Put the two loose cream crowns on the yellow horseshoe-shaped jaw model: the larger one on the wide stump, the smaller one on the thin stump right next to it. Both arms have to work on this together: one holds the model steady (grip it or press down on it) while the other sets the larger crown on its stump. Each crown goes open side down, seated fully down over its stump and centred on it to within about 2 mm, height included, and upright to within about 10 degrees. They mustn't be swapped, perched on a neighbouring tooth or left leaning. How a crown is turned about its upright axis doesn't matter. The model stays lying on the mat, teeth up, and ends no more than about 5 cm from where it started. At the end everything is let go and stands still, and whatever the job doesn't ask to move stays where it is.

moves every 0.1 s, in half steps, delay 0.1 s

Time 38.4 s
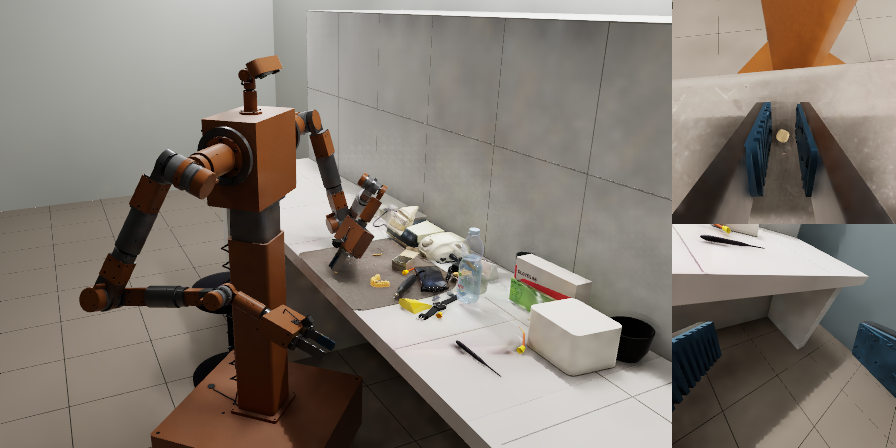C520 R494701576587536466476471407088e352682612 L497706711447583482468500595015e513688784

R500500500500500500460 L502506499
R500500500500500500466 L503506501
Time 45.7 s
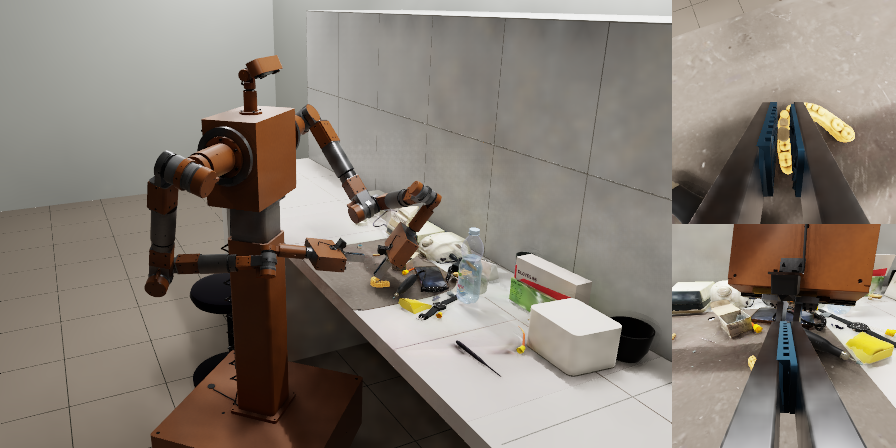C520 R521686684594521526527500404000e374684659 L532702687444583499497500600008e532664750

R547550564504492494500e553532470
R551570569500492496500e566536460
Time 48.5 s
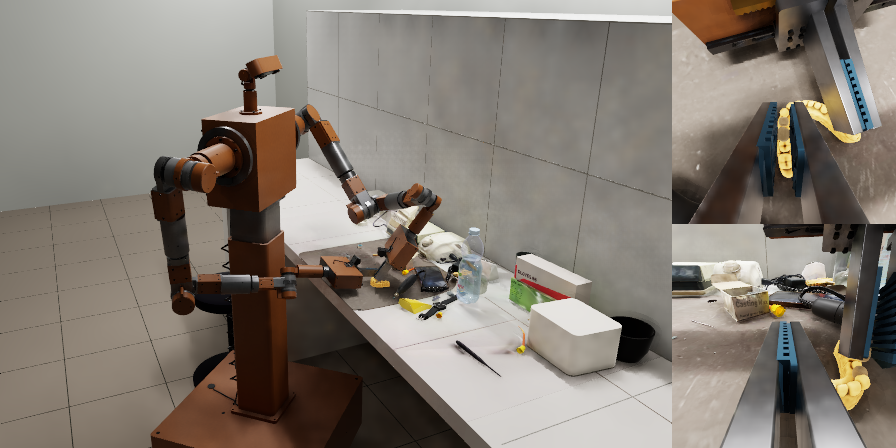C520 R532704699594516532532499405000e389693647 L532704687444583498497500600008e531665750

R498504501
R498504501
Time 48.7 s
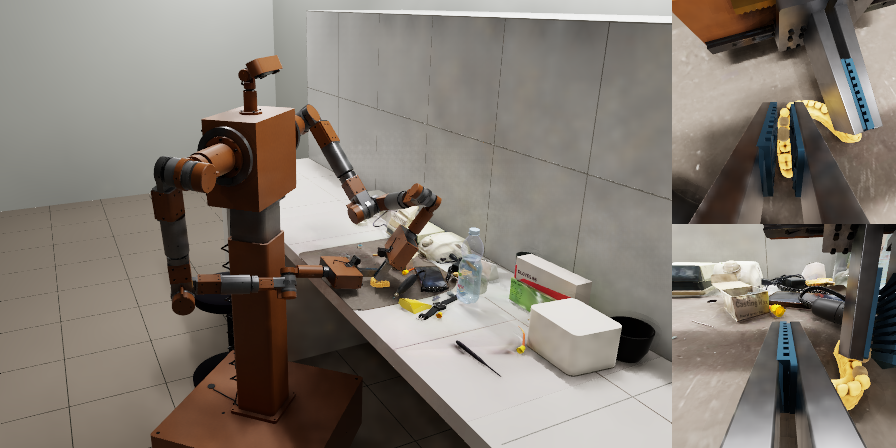C520 R532704699594516532532499405000e389694647 L532704687444583498497500600008e531665750

hold
R498504501
R498504501
R498504501
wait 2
R498504501
R500504500
hold
R498504501
R498504501 L500502500
R498504501 L500504500
hold
L498504501
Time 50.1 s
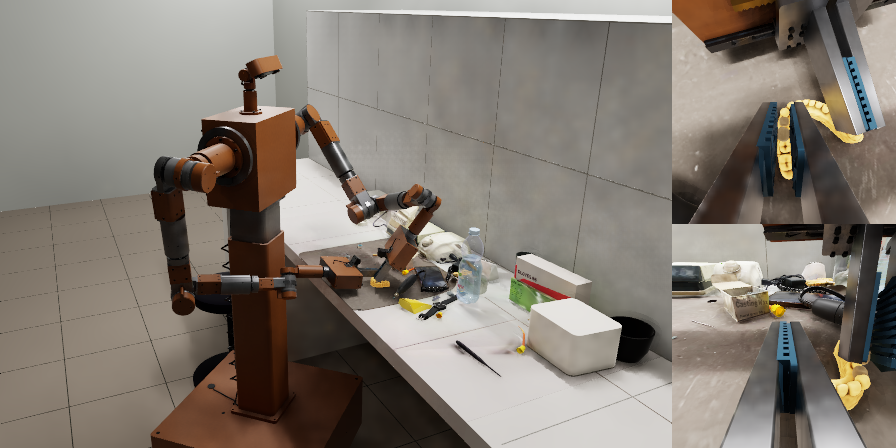C520 R532704699594516532532499405000e389694647 L532705687444583498497500600008e531665750

R499504503 L500504500
R498504501 L500504500
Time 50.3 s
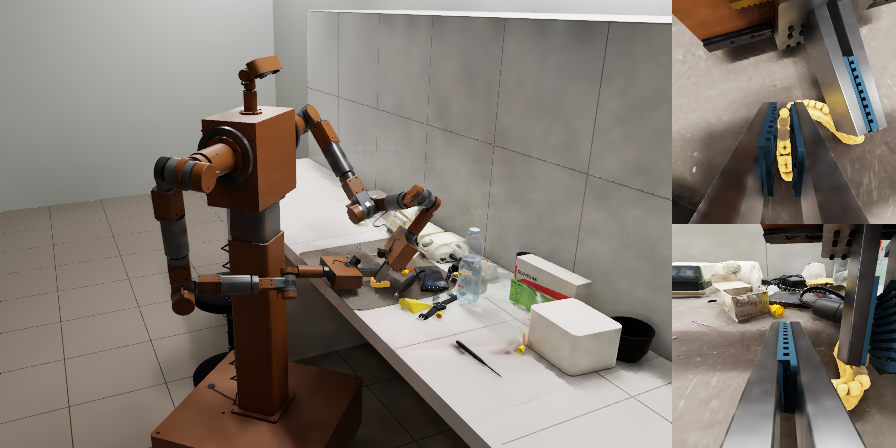C520 R532704699594516532532499405000e389694647 L532705687444583498497500600008e531665750

R498504501 L500504500
R498504501 L500504500
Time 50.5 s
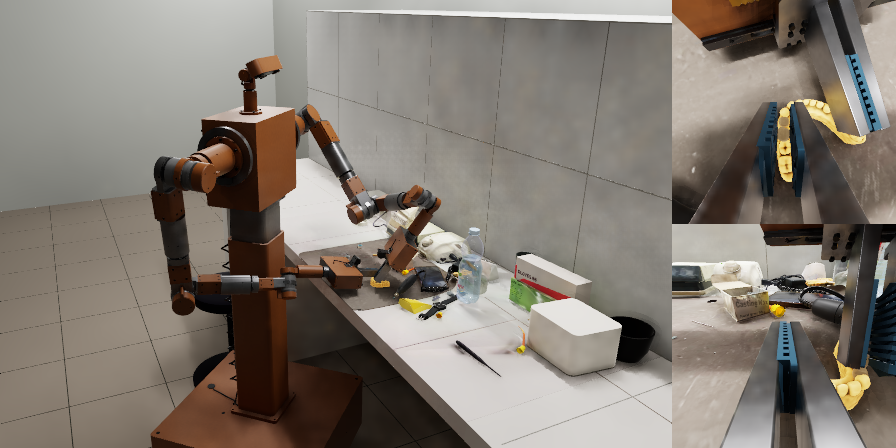C520 R532704699594516532532499405000e389694647 L531705687444583498497500600008e531665750

R498504501 L501506502
hold
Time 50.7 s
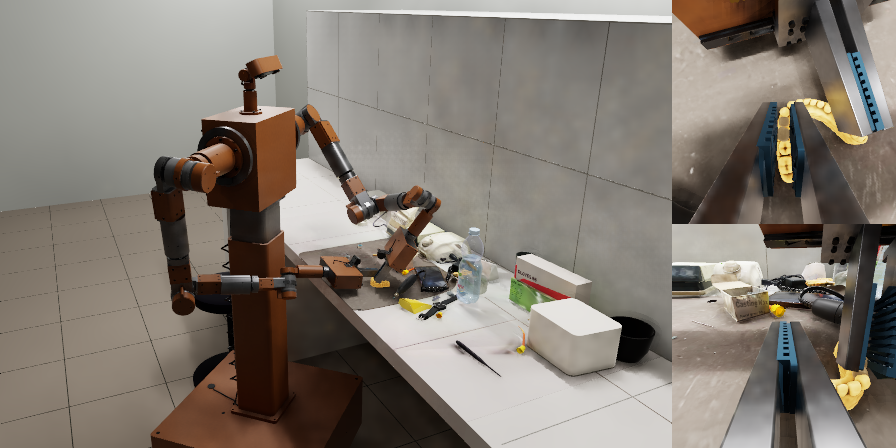C520 R532704699594516532532499405000e389694647 L532706687444583498498500600008e531665750

hold
R498504501
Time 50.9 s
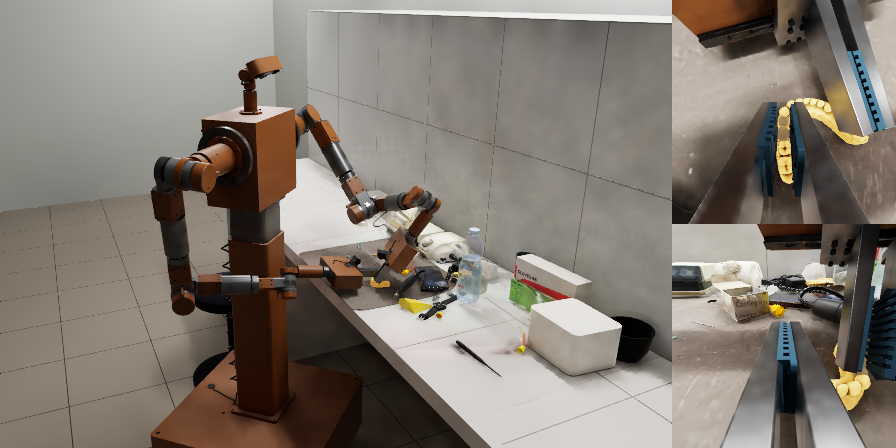C520 R532704699594516532532499405000e389694647 L532706687444583498498500600008e531665750

hold
hold
hold
hold
R498504501
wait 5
R498504501 L500500500500500500505
L500500500500500500505
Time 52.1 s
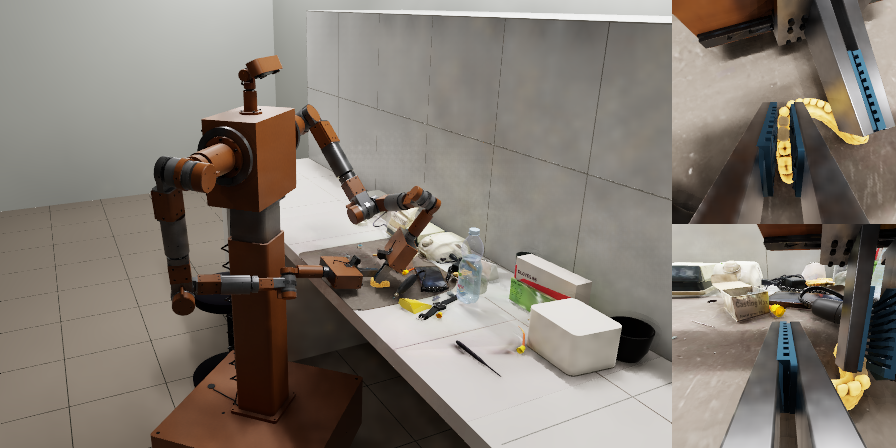C520 R532704699594516532532499405000e389694647 L532706687444583498498500600009e531665750

R499504503
R499504503
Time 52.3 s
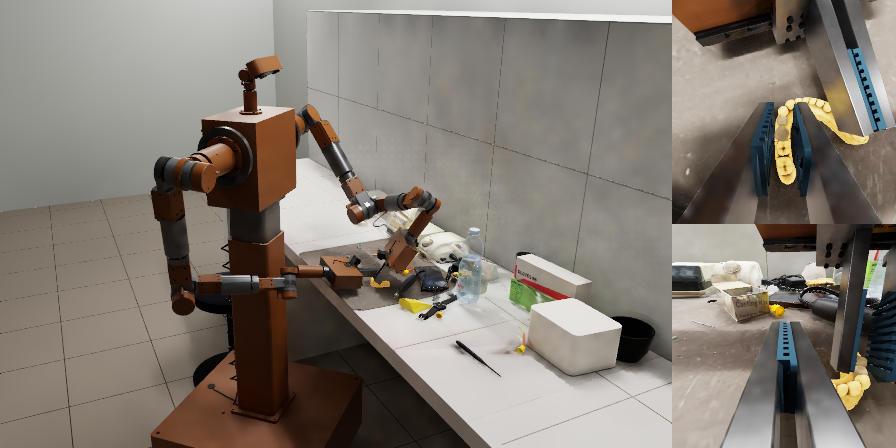C520 R532704699594516532532499405000e389694647 L532706687444583498498500600012e531666751

R498504501
R498504501
R498490501 L500488500
R498480501 L500478500
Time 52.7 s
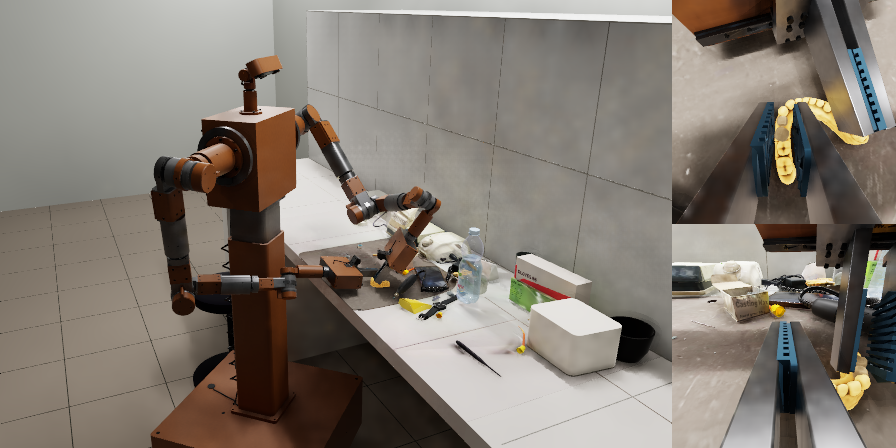C520 R532704699594516532532499405000e389694647 L532706687444583498498500600012e531666751

R498486501 L501484497
R492484496 L504484499
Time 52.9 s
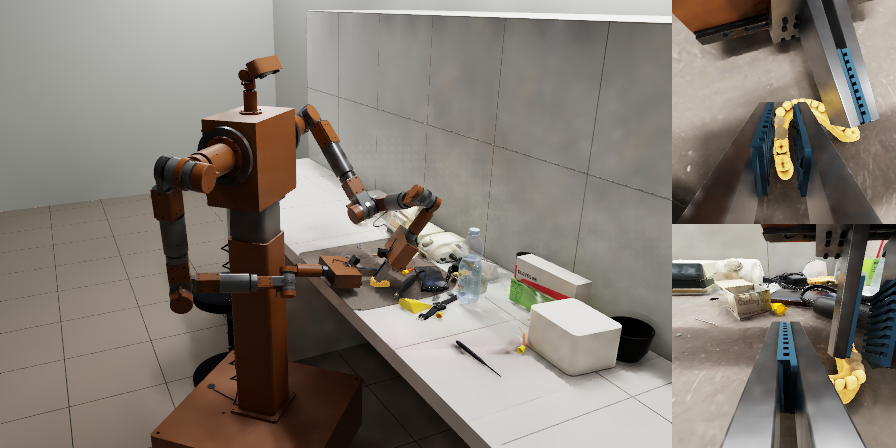C520 R532704699593517532533499406000e388693649 L532705688444583499497499600012e532665750

R488480496 L506478500
R492486496 L504484499
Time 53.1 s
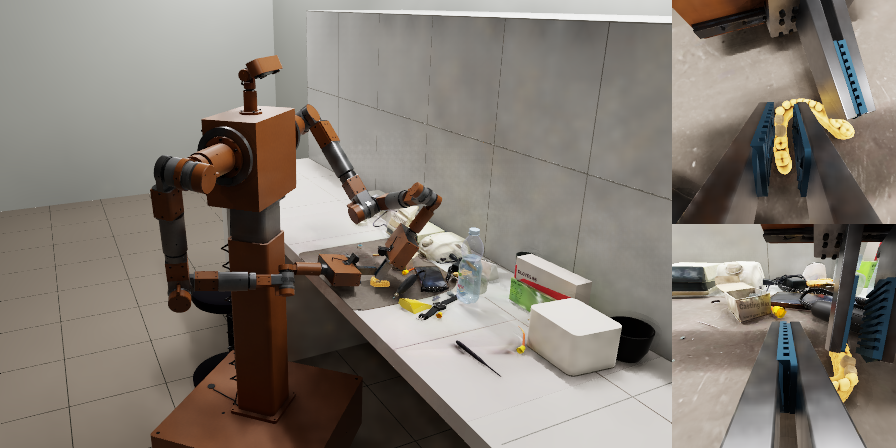C520 R531702698593517532533499406000e387692650 L532703688444583499497499600012e532664750

R488488496500500500540 L506486500500500500540
R481484494500500500540 L511480500500500500540
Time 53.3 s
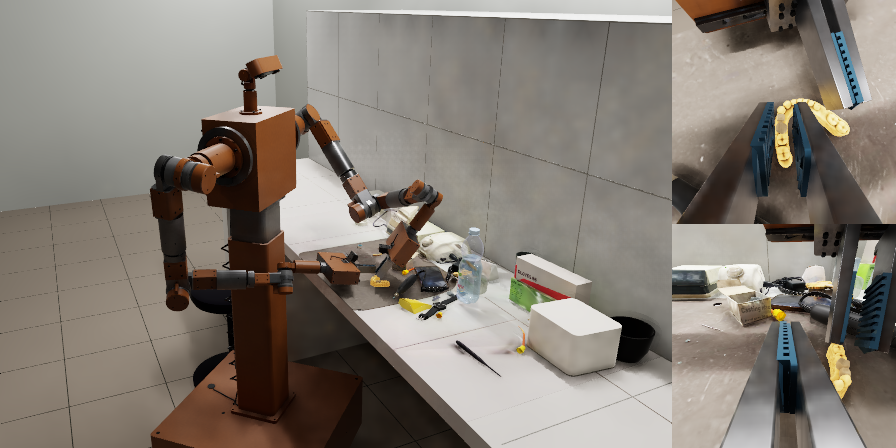C520 R530700698593517532533499406004e385691651 L533701688444583499497499600017e533663750

R488488496500500500540 L508486499500500500540
R487490494500500500540 L511486500500500500540
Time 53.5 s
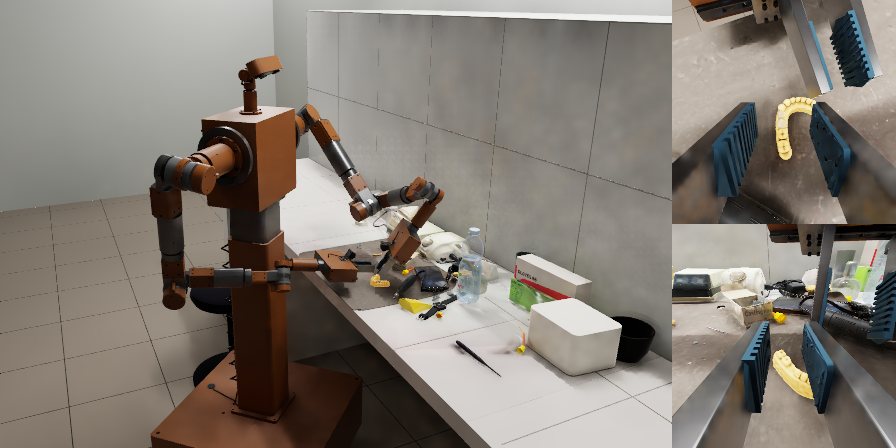C520 R528699698593517532533500406020e383691652 L534699688444583499498499600035e533662749

R480486492500500500540 L515480501500500500540
R486490497500502500540 L510486498500500500528
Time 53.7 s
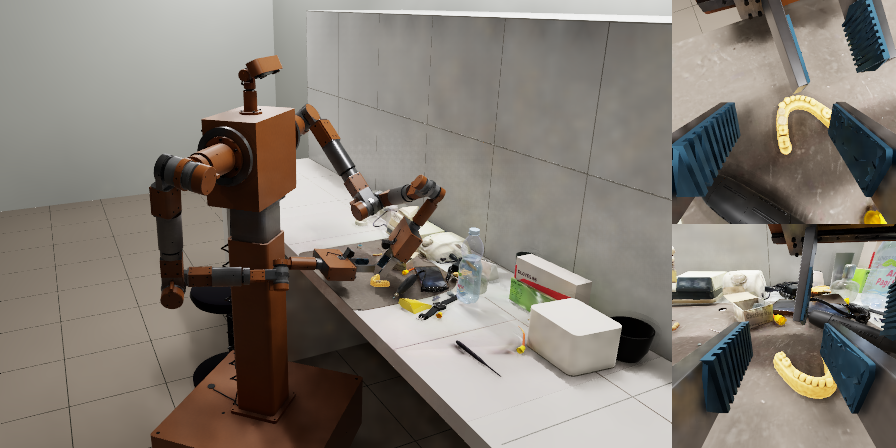C520 R527697697593517532533500406045e382690652 L535698688444583499497499600059e534661749

R486492497500500500531 L508488499500500500516
R481486494500500500519 L513482500
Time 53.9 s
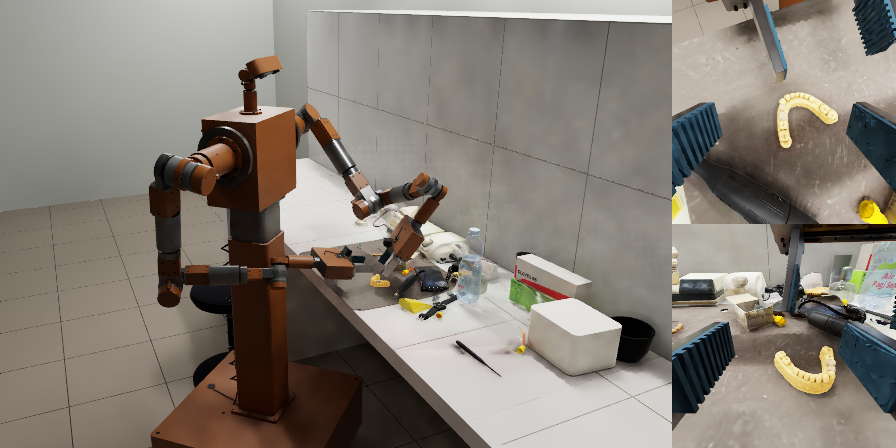C520 R525696697593517532533500405075e379689653 L536696688444583499497499600086e535660748

R488488496500500500506 L511486500
R485490495 L511486500
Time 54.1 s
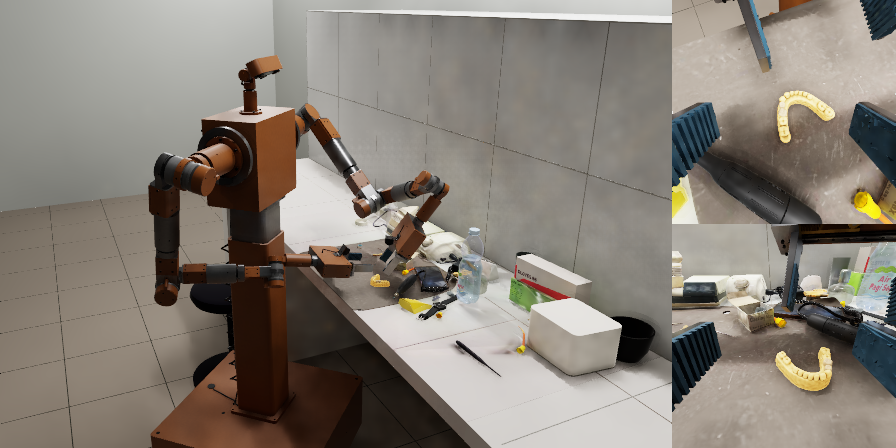C520 R523694696593517532533500405088e378688654 L537694688444583499497499600087e536658748

R482486492 L513482500
R487490494 L511486500
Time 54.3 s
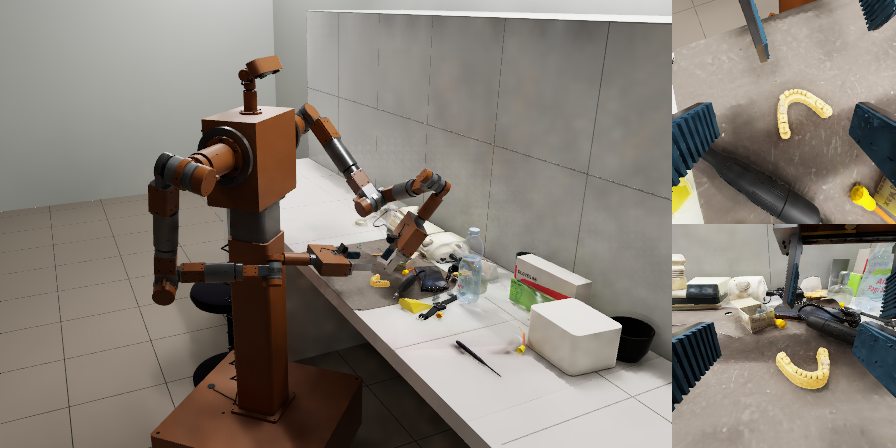C520 R522693696593517532533500406088e376688654 L539693688444583499497499600087e537657748

R496498500 L504496500
hold
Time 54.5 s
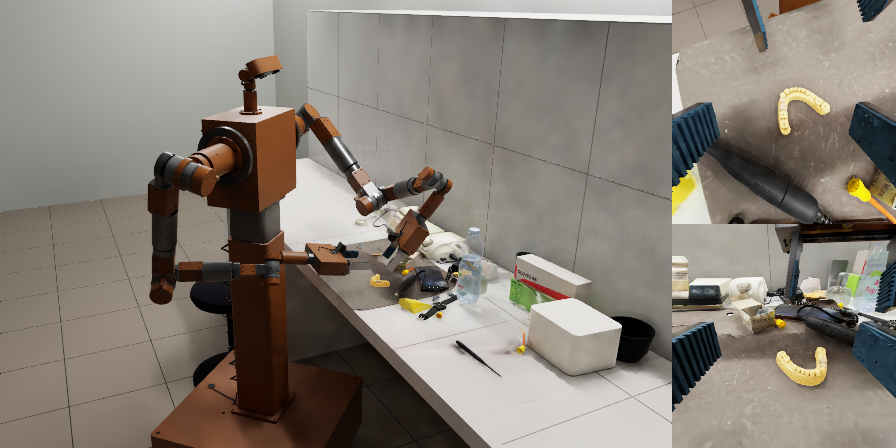C520 R521692695593517532533500406088e375687654 L539691688444583499497499600087e538656748

hold
hold
